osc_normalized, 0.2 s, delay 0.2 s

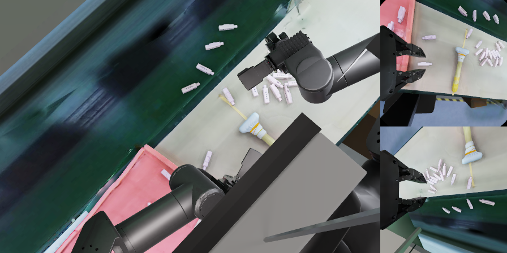R 364 -421 154, 23 -36 -90, 94 -15 31, 49. L 194 -91 52, 7 -34 -94, -98 -21 0, 42. Camera 160 135 1331, 18 -19 -96, -73 -69 0

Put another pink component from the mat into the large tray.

[0.000, 0.000, 0.000, 0.000, 0.000, 0.000, 0.07, 0.008, -0.010, -0.044, -0.004, 0.000, 0.013, 0.38]
